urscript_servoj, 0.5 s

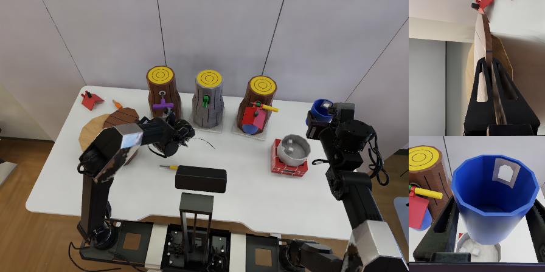R joints 0 72 -59 2 1 -1, 327 -322 306, 97 2 -24, 2 -100 1, 63. L joints -39 114 -78 48 74 -11, 349 254 145, 62 74 -27, 4 -37 -93, 7. Camera -154 -17 865, 55 4 -83, 10 -99 3
servoj([0.0082, 1.2505, -1.0313, 0.0318, 0.0181, -0.0153]) # right
rq_move(89) # right
servoj([-0.6880, 1.9934, -1.3538, 0.8405, 1.2949, -0.1884]) # left
rq_move(238) # left

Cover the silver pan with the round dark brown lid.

rq_move(197) # right
servoj([-0.6870, 1.9682, -1.5024, 0.9906, 1.2997, -0.1838]) # left
rq_move(255) # left
